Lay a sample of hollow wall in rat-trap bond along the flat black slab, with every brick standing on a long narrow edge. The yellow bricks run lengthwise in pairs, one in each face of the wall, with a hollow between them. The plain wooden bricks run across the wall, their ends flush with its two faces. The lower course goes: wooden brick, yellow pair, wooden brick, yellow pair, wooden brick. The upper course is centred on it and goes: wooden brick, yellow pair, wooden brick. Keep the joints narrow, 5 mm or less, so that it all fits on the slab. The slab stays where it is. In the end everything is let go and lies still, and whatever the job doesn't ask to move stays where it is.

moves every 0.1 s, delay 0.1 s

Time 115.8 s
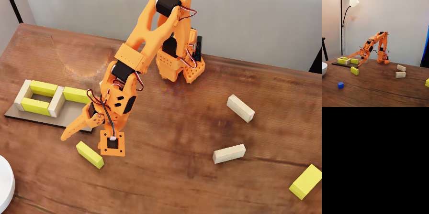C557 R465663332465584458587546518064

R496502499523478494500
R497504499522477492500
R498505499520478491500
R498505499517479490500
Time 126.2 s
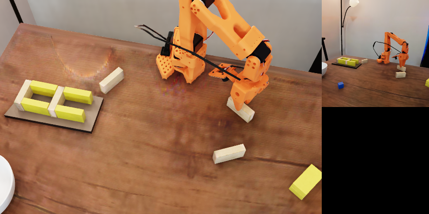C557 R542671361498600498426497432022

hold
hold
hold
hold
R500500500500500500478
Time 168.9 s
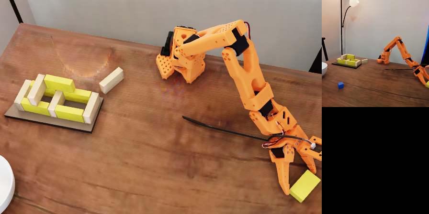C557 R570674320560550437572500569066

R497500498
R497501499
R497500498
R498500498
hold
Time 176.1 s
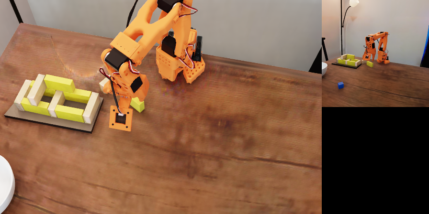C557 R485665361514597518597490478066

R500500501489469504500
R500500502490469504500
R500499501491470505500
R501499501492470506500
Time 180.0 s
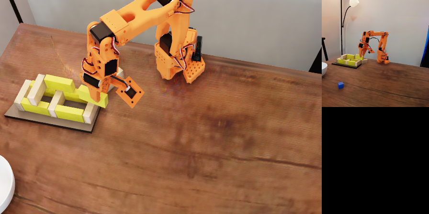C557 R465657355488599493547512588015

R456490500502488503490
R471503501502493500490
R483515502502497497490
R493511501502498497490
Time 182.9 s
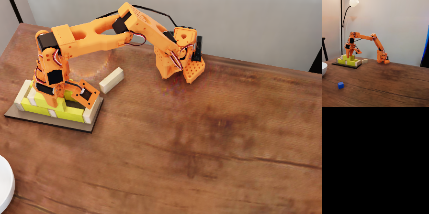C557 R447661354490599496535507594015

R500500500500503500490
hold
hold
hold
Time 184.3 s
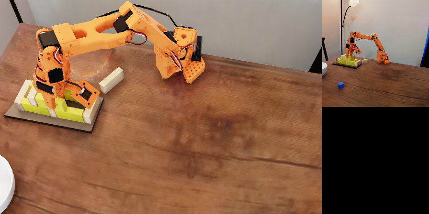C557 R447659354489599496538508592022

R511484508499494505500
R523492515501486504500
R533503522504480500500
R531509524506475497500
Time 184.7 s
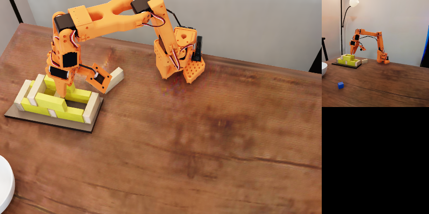C557 R454655360486599495524509597022

R524511521506471496500
R517511518506470496500
R513511516505469497500
R512511516504469496500
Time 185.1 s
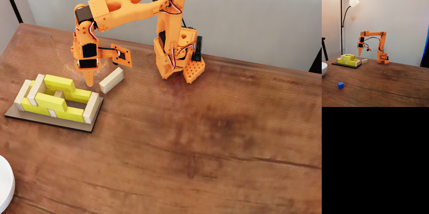C557 R463659369492600498480500598022

R513511515503469495500
R514510514502472496500
R516509513502473496500
R514507510501479496500
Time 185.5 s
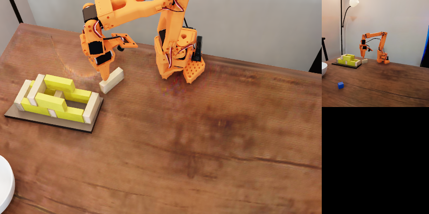C557 R469664375499600501439499579022

R511506507500486497500
R506503504500493499500
R502501501
hold
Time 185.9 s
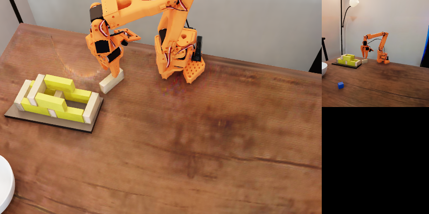C557 R472665377502600501426501568022

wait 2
R501508499500498499500
R502514497500496499500
R504515497500498499500
R504515498
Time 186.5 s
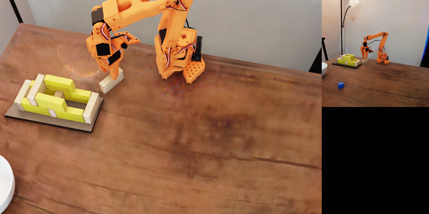C557 R472668377499600501426499567022

R503509499
R502504499
R501502498
R502502498
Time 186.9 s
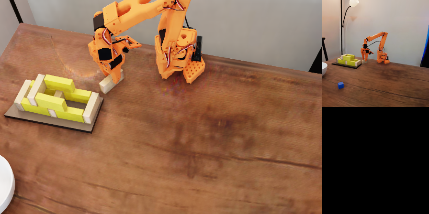C557 R472671378500600501426499567022

R502501498
R502501498
R501501499
hold
hold
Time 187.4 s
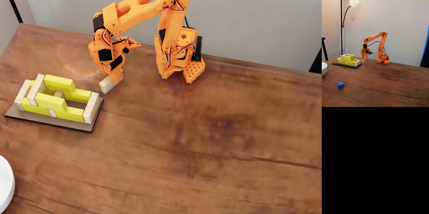C557 R473671377501600501426500567022

hold
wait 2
R500500500500500499478
R500500500500500499478
R500500500500500500487
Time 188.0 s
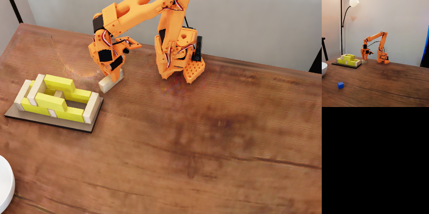C557 R473671377501600501425500567014

R500500500500500500487
R500500500500500500487
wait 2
R499491500500500501490
R499483500
R494474498499497503490
R490468495499494504490
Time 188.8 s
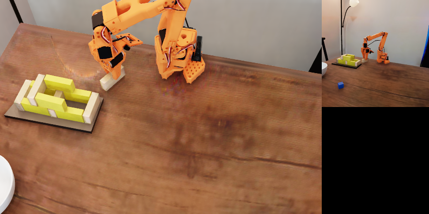C557 R474668377504600502425502567014

R478473482499483505490
R469479471499473506490
R472486466499472504490
R475488465499474504490
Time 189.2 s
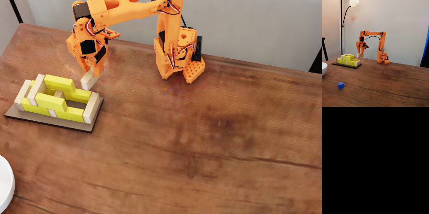C557 R464657368496600500410497544014

R483500478501483499490
R489512491502492495490
R495510498502497496490
R499502499
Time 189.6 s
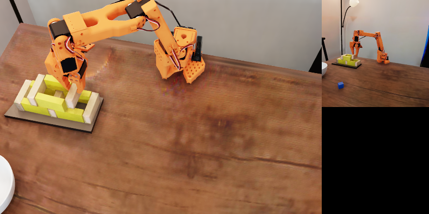C557 R458658360499600500403499524014

R500498500
hold
R498501502500501499490
R496504503500502499490
R496506504
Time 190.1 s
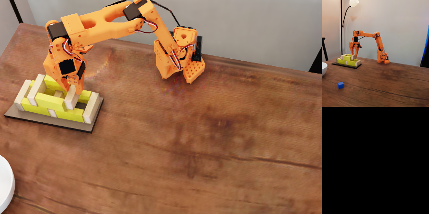C557 R457659360500600501403499523014

R497504504500502499490
R496503503
R494504502500502501490
R495503503
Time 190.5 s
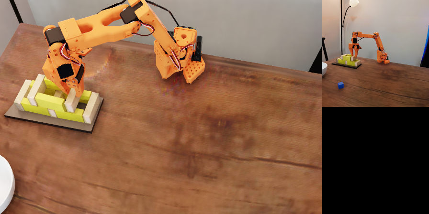C557 R457661360502600502403502523014

R497501503
R498500503
R498500503
R498500503
R498500503
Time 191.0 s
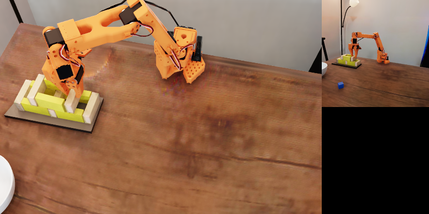C557 R457661360502600502403501523014

R498500503
R498499501
hold
hold
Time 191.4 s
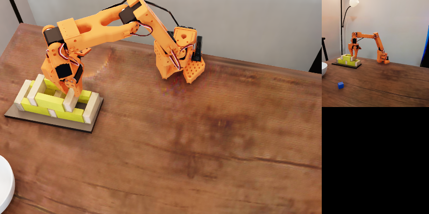C557 R456661361501600501403501525014

R500500501500500500514
R500500500500500500509
R500500499500499500506
hold
hold
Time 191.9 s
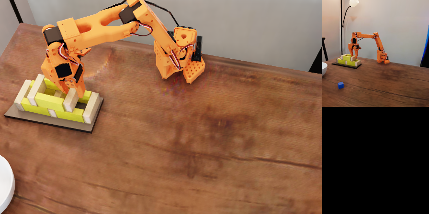C557 R456661361501600501403501525022

hold
R500495500500500501500
R498489501499500503500
R500483497498498506500
R503478494497497508500
R514483484496490508500
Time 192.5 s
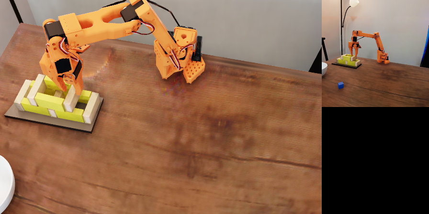C557 R455657360495600499403496524022

R524490476497484507500
R538494469497477505500
R546496470497474504500
R547498476497475503500
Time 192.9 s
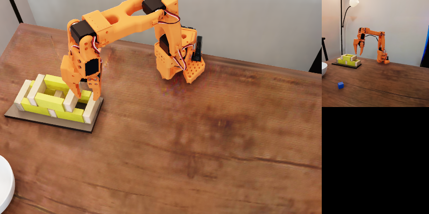C557 R467653352489599492401489500022

R544498482497477503500
R534498489497481502500
R526499493497486502500
R514499497498493501500
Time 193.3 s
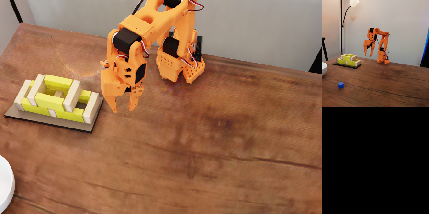C557 R483652346489598486406485470022

R505499499
R502499499
R502499499
R502499499
R502500499
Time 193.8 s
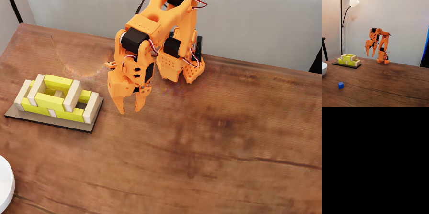C557 R485652345489598484407484467022

hold
hold
hold
hold
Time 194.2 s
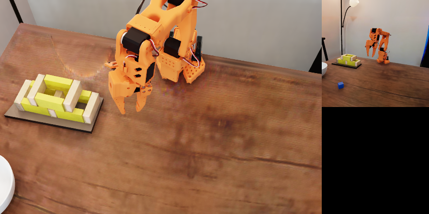C557 R485652345489598484407484466022

hold
hold
hold
hold
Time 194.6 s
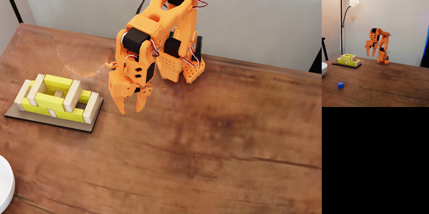C557 R486652345489598484407484466022

hold
hold
hold
hold
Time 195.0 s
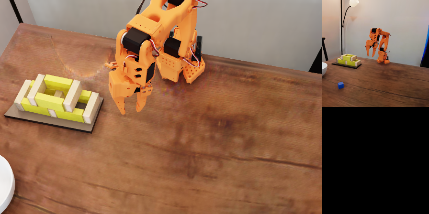C557 R486652345489598484407484466022

hold
hold
hold
hold
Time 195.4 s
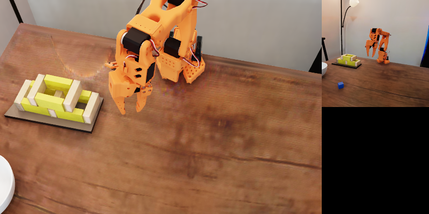C557 R486652345489598484407484466022

done
